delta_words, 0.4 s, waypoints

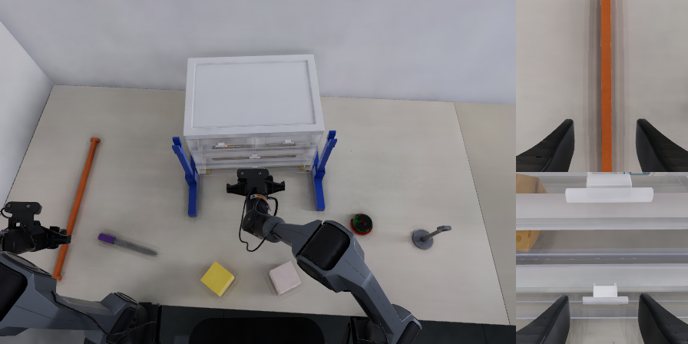R -9 904 407, -3 52 86, 100 0 4, 48. L -540 862 214, 0 93 37, 100 2 -5, 42. Camera 937, 0 91 41, 100 0 0

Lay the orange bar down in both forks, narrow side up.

R up 2 near 2 tipaway 0 open 1 L right 3 down 40 away 18 tipaway 0 open 1
